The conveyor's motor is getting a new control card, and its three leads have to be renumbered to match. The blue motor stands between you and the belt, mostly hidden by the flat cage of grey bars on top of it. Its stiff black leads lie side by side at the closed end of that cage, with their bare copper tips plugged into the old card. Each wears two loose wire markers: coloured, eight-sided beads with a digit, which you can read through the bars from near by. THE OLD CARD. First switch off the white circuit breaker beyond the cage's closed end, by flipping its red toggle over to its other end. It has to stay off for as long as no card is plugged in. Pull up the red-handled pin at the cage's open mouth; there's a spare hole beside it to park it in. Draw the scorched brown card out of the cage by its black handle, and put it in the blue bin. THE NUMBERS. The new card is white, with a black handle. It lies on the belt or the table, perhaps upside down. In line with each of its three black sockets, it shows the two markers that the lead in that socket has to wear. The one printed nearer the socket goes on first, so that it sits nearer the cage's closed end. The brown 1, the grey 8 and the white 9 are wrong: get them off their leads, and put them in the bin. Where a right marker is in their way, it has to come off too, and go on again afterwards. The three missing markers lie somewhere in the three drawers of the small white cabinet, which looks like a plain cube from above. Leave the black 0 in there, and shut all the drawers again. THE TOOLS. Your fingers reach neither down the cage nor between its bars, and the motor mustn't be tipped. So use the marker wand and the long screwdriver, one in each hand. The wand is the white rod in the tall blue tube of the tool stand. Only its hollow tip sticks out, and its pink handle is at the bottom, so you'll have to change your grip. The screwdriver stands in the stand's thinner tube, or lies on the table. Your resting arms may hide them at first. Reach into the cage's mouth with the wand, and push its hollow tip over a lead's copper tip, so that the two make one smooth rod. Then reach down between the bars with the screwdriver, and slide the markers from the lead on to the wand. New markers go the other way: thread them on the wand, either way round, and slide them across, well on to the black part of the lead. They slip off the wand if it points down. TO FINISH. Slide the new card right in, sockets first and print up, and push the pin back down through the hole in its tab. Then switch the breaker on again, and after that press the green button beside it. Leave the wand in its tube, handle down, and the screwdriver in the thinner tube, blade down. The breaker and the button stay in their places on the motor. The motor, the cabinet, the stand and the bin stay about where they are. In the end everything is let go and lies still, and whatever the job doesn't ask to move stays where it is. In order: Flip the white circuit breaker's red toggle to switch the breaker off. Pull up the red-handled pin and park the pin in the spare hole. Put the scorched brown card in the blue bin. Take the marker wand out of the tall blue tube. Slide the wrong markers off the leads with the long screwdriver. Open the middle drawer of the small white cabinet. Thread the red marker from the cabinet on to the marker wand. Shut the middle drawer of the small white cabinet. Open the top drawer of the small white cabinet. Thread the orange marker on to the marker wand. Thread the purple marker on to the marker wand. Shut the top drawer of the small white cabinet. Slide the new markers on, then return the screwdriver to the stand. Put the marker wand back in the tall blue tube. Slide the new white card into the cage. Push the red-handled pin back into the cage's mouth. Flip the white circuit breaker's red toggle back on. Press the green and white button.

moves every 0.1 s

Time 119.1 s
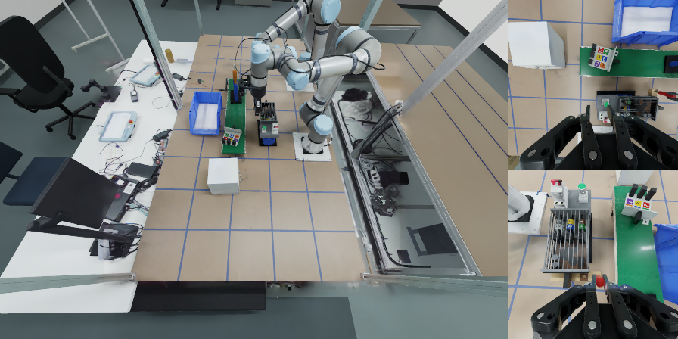C561 R512714519501594465400500496017 L510674439501600500496500600038

R500504500
R500504500
R500503500
R500503500
